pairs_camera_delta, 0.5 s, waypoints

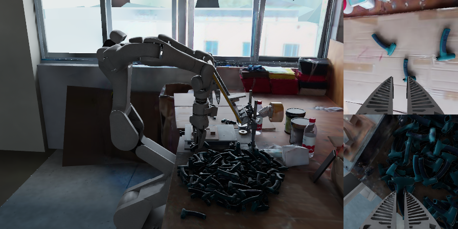R 135 153 1663, -2 90 43, 55 37 -75, 17. L 304 -82 2320, 20 83 52, -98 20 7, 35. Base. Camera 809, 0 -94 -34

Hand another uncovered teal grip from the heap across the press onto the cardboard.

R: position x=+7 y=-13 z=+13 rotation rx=+3.8 ry=-1.0 rz=-2.5 grip=-16 | L: position x=-17 y=+11 z=-27 rotation rx=-4.4 ry=+0.7 rz=+0.9 grip=+11 | base forward=+0 left=+0 turn_left=+0.0
